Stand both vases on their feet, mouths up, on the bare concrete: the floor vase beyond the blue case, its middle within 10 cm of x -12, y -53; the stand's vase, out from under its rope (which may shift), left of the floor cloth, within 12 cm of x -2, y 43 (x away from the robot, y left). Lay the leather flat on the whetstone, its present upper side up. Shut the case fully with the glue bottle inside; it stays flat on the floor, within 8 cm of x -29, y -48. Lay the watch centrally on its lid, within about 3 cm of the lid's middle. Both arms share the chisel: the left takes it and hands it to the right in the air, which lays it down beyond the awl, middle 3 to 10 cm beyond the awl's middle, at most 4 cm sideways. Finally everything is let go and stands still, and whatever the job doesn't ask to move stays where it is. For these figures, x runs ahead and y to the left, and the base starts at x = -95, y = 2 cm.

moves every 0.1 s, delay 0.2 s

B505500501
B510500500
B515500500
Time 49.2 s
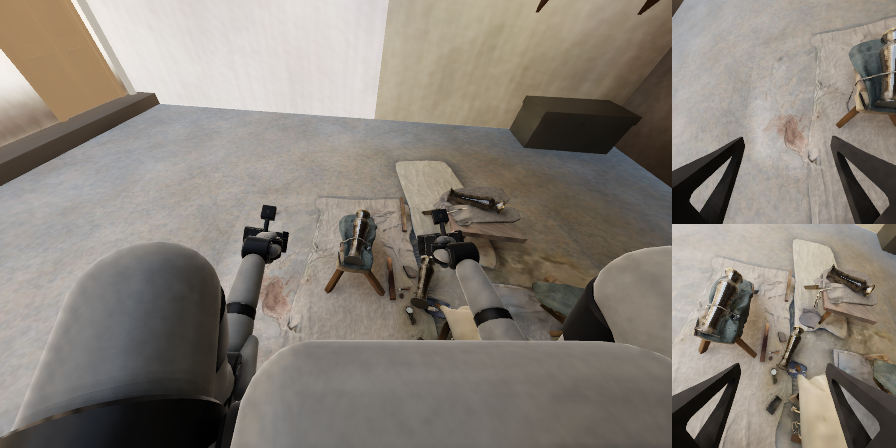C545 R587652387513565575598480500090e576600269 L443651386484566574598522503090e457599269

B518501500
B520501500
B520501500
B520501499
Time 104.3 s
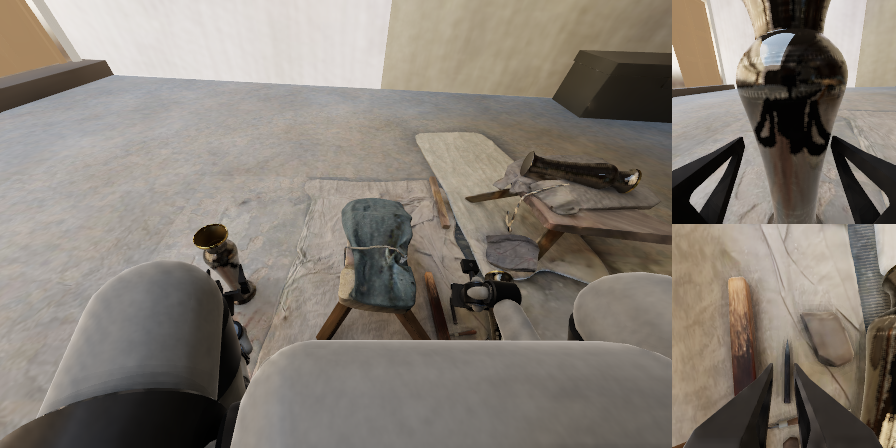C546 R603679344507590544599500484021e583604249 L418652353479482596598502521090e464607259

R507496496e497500497 L503501495e495499494
R504490493498502500500 L503500491500500499500e497500488
R504482492 L500498484e501501483
R505486497e499500496 L500503486e497500489
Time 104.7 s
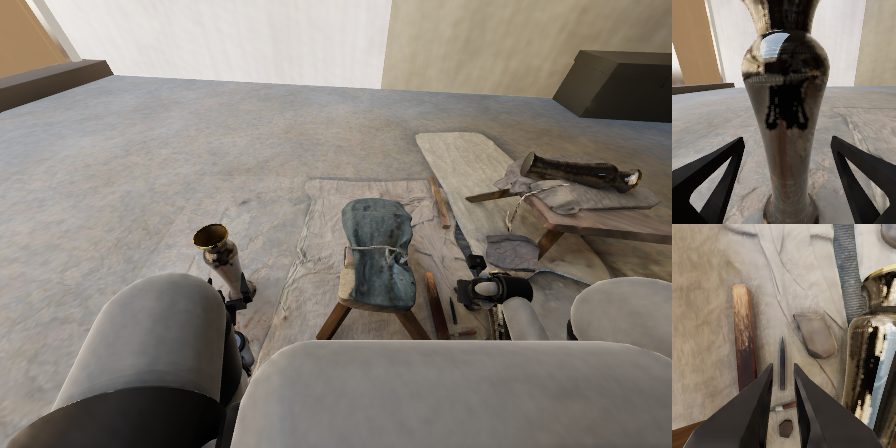C546 R605672342508590543599499484021e583604246 L420653348479482596598501521090e466609252

R513489494498503500500 L502505487e498499488
R524486487495506501500 L502499486500500499500e501500482
R524483491497506501500 L502498486
R523487494496505502500 L502504490
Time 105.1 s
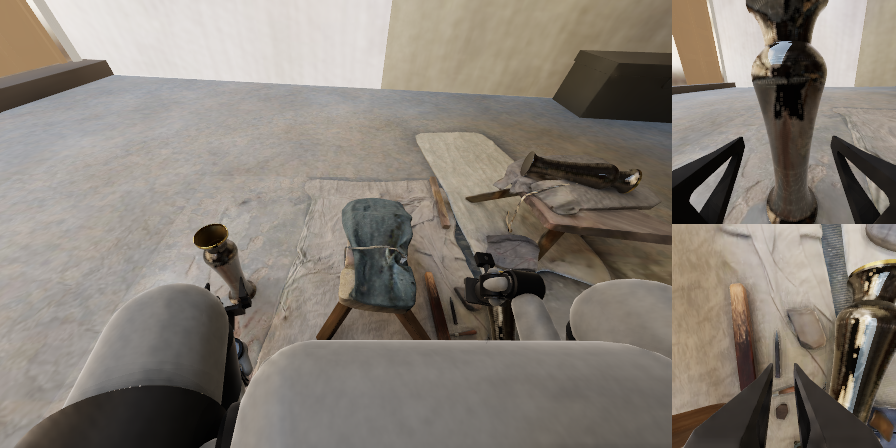C546 R609666339509591540598499480021e583604245 L420652344479482596598501522090e466610245

R528490492494505502500 L500503496
R532491492495506501500
R527492492495505501500
R522495492495505502500
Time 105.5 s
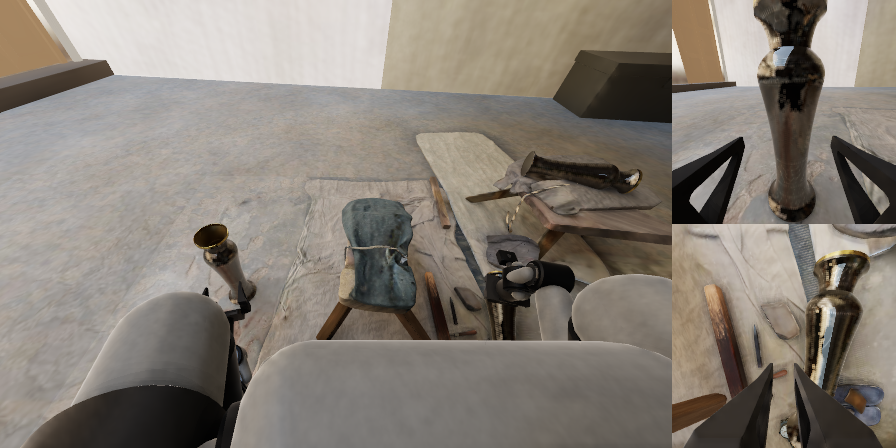C546 R620660335511594533596499472021e586603248 L421653340478483596598500522090e467610241

R522495493496505502500
R518495495497504502500
R512497496498502501500e510492503
R510498496498502501500e510493501
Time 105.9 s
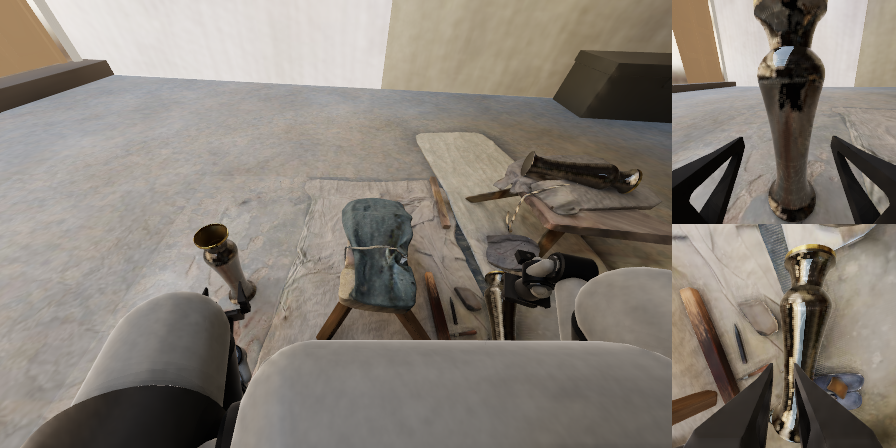C546 R629658332511596527594499465021e590600251 L421653340478483596598500522090e466610241

R513498495498502499500
R513497497498502499500
R511497497
R510497497498502500500
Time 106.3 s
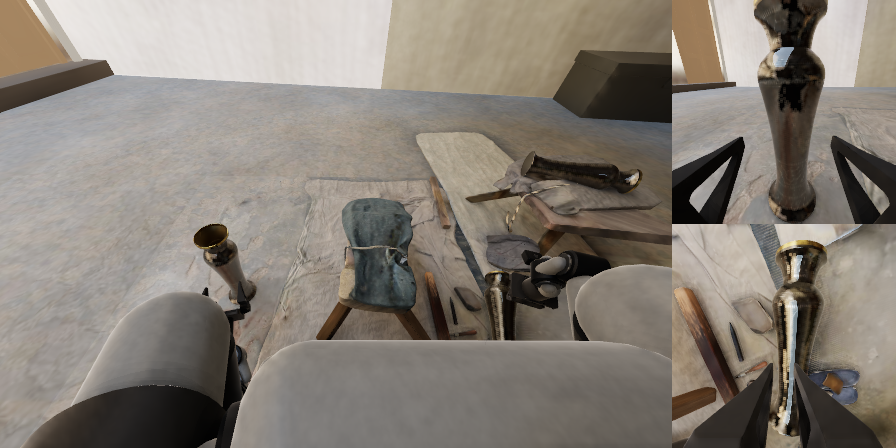C546 R632657331510596525593500464021e593598252 L421653340478482596598500522090e466610241

R510498496498503500500
R509498497
R505499498
R503501498
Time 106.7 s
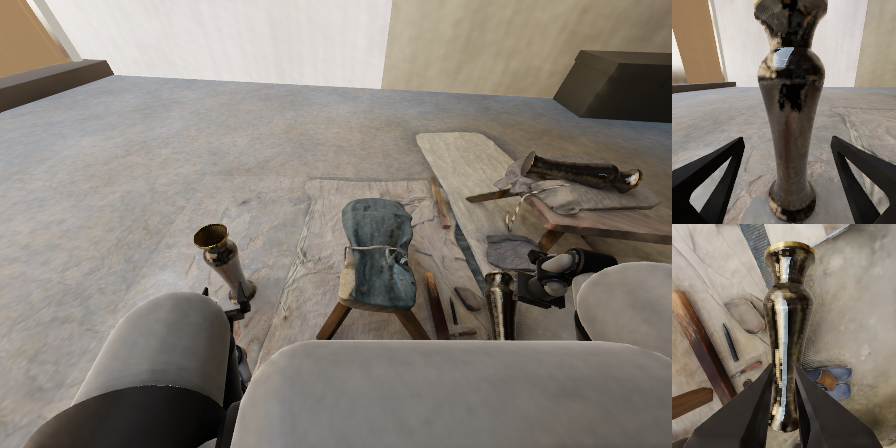C546 R635656330511597523592499461021e595597253 L421653340478482596598500522090e466610241

R502501498
R502501498
R502501498
R502500498
R502501498
R501501499
hold
R501501499
R501501499
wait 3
R500511498496500502540
R500521497493501503540
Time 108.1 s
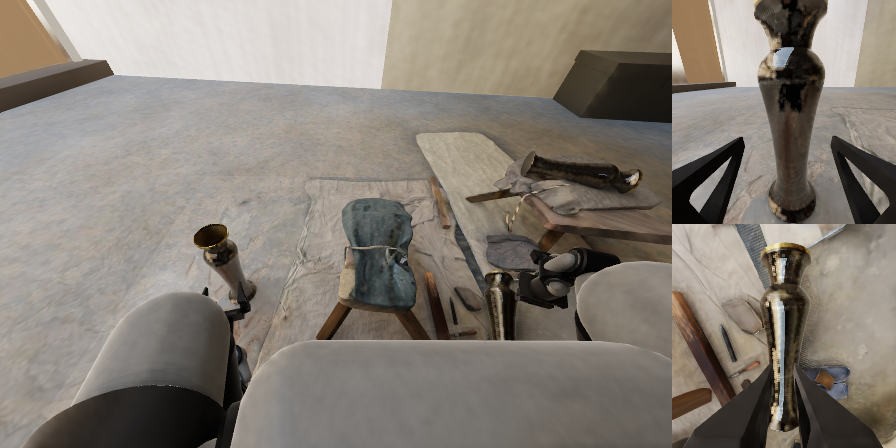C546 R636656330511597522592499461021e595596254 L421652340478482596598500522090e466610241

R498527498492500504540
R498527500493500504534
R502526501494500502521
R502526502494499501507
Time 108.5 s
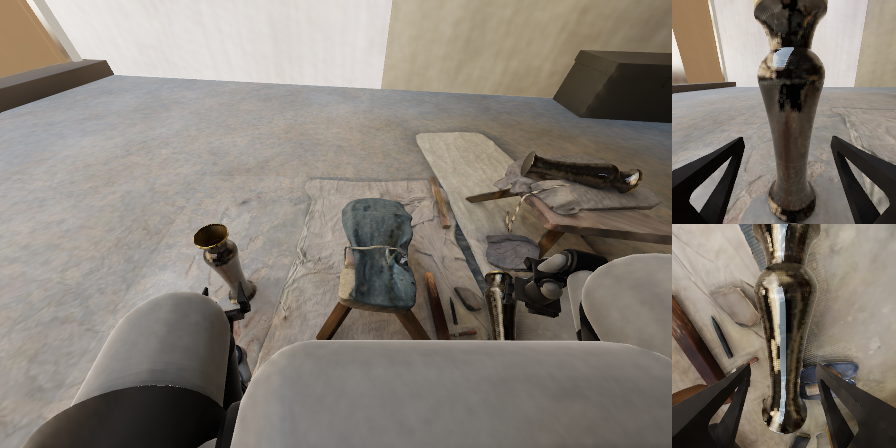C546 R635665328505599512591500460075e597594259 L421652340478482596598500522090e466610241

R501523503496499501500
R501520505498500501500
R502518505e502489518
R499519505e501491516
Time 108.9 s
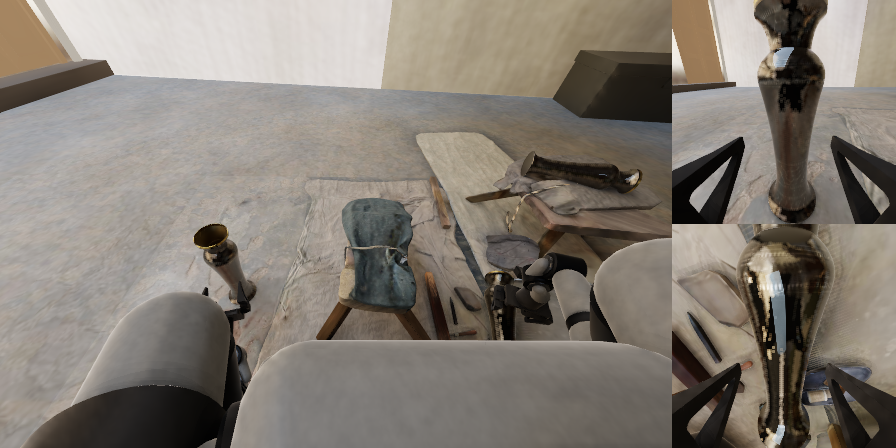C546 R635675327502600503591499459089e598590267 L421652340478482596598500522090e466610241

R500511503
R502509503
R501511506
R498513504
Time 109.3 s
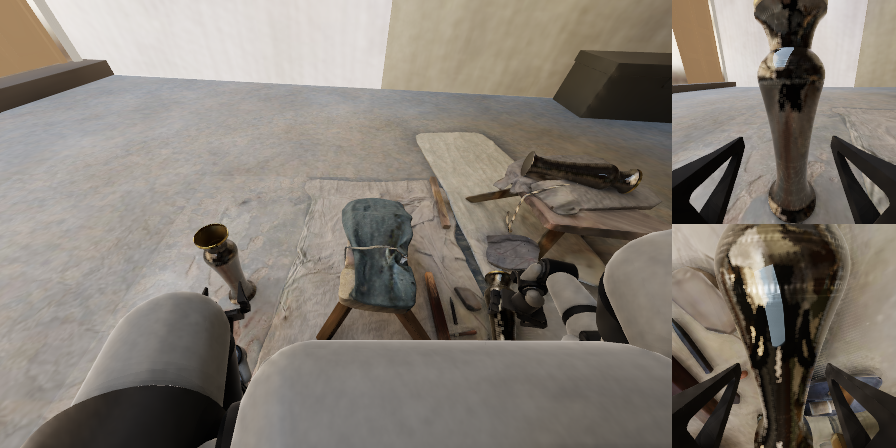C546 R636681327502600502591499459089e598586272 L421652340478482596598500522090e466610241

R495510505
R496508505
R498507505
R497509504
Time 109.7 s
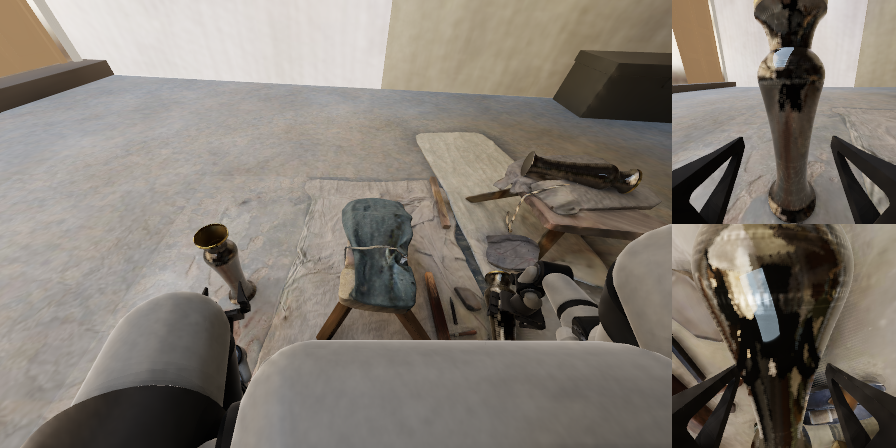C546 R637684327502600502591499458089e597584276 L421652340478482596598500522090e466610241

R496510504
R496509505e488491522
R496505507e491495515
R496501508
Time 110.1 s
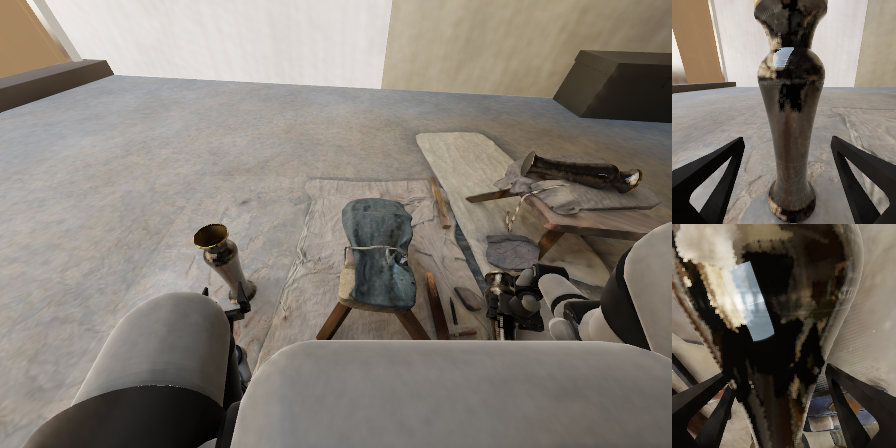C546 R637687326503600502591498458089e596582281 L421652340478482596598500522090e466610241

R497501507
R498502504
R498502504
R498502504
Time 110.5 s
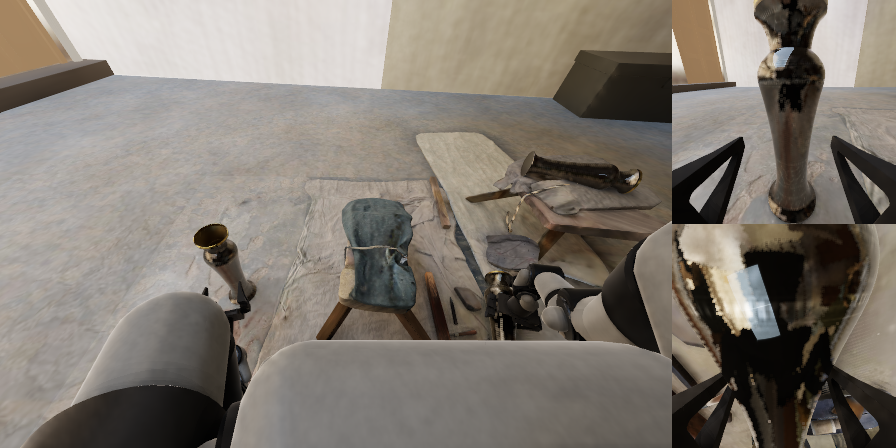C546 R637688327503600502591499459089e594580284 L421652340478482596598500522090e466610241

R497502503
R497502503
R499502502
R499502502
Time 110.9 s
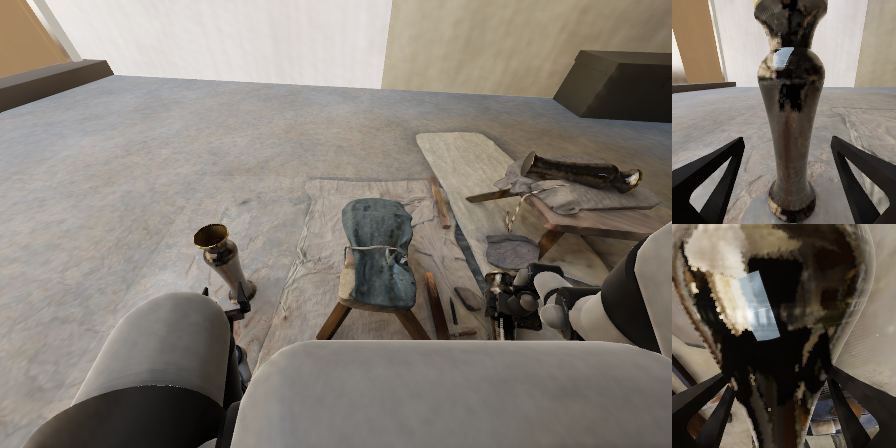C546 R637688327503600502591499459089e594580284 L421652340478482596598500522090e466610241

R498502502
R498502502
R499502502
R501501501
R502501501
R502501501
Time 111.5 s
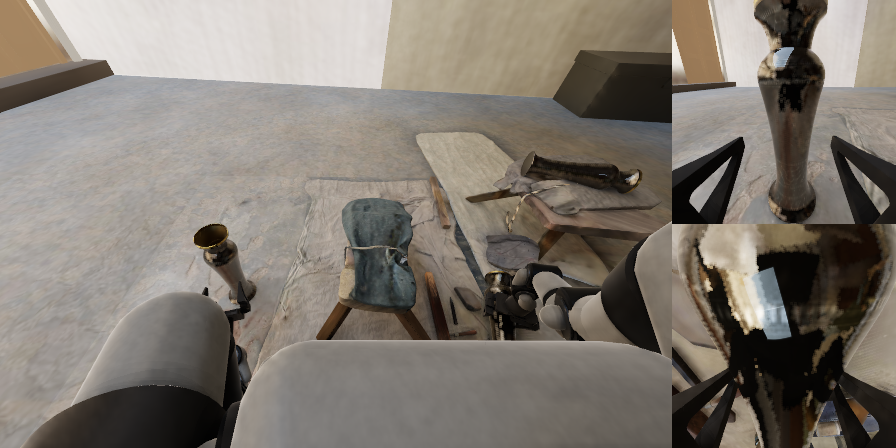C546 R635688328501600503591500459089e594580284 L421652340478482596598500522090e466610241

R502501502
R501501502
R500502502
R501502502
R501502501
R500501502
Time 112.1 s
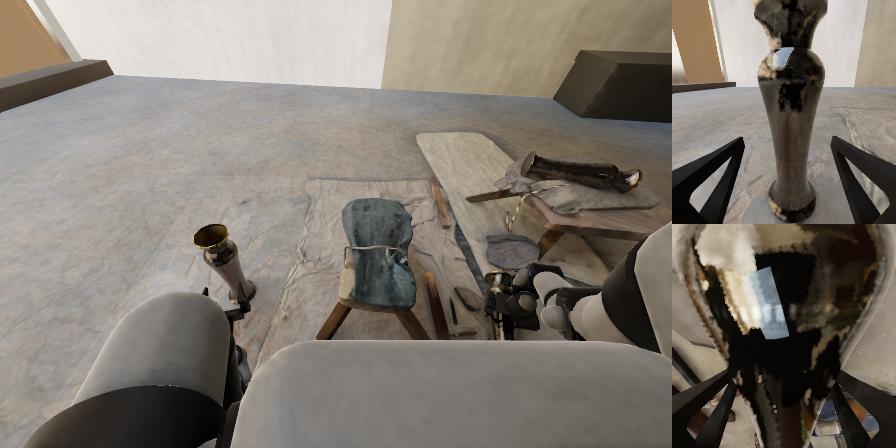C546 R636688328501600503591500459089e594580284 L421652340478482596598500522090e466610241

R499502502
R499502502
R502501501
R501501502
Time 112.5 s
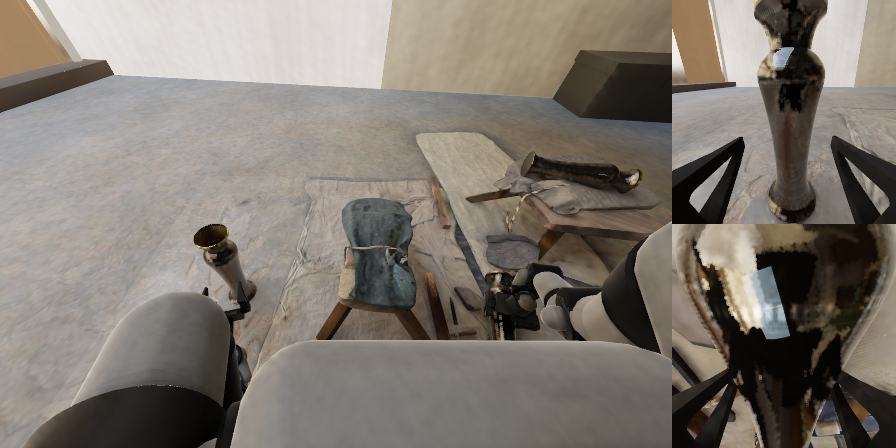C546 R635688328501600503591500459089e594580284 L421652340478482596598500522090e466610241

R502501502500499499460
R501502502500499499460
R500502502500499499460
R500500500500500500460 L500500500
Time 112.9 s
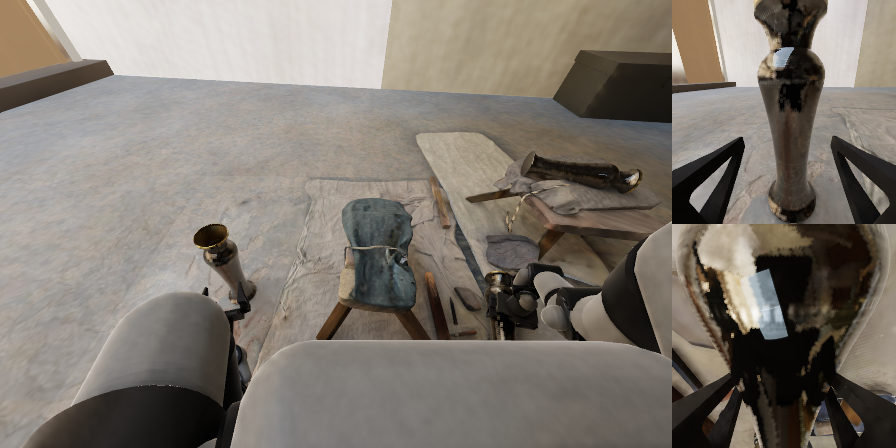C546 R636688328501600503591500459074e594580284 L421652340478482596598500522090e466610241

R500500500500500500460
hold
L500503499
L500503499
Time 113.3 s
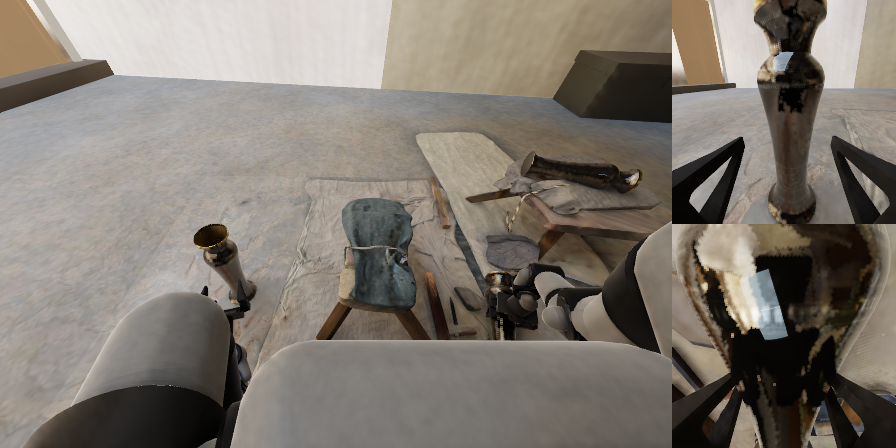C546 R636688328501600503591500459074e594580284 L421651341479482596598500522090e466610241

L500502499
hold
hold
hold
hold
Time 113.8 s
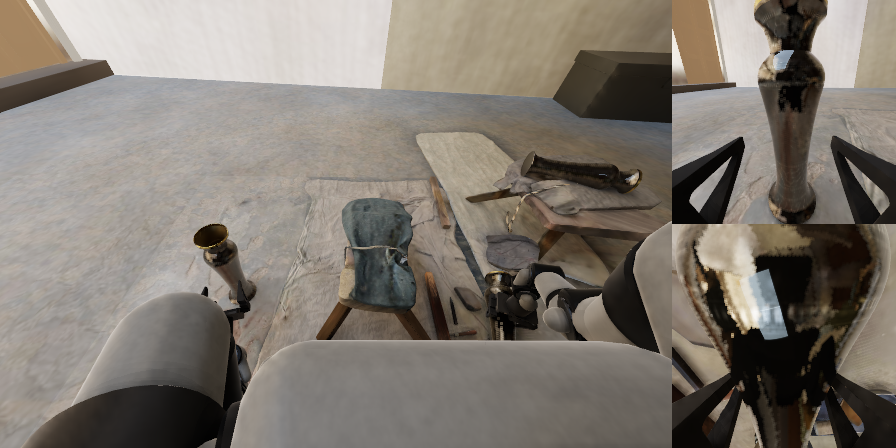C546 R636688328501600503591500459074e595581283 L421652340478482596598500522090e466610240

hold
R507491503503501497490 L497501500
R501488501504500498490 L497501500
R504479497505498496490 L496501500
R512470494506499493490 L495502499
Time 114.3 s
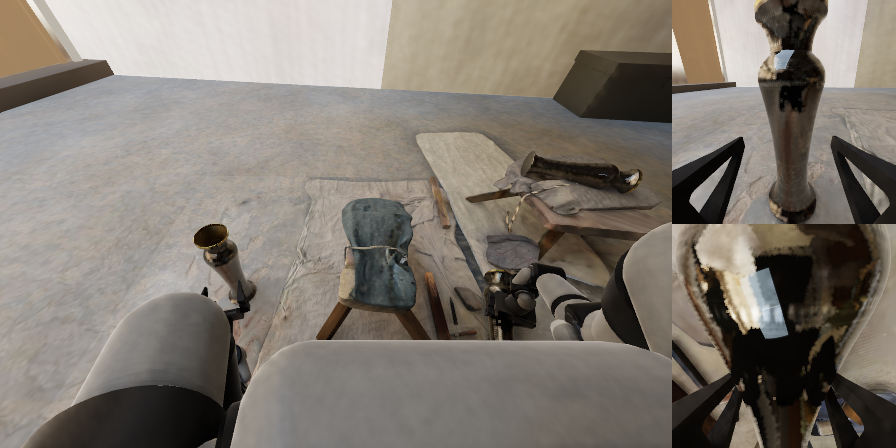C546 R634686329501600505591501459074e597583277 L420652340478482596598500522090e466610240

R513463498509500493490 L493501500
R511475501506501495490 L496502500
R509476503508501495490e493514478 L495501499
R509468505512502494490e487519472 L494501499
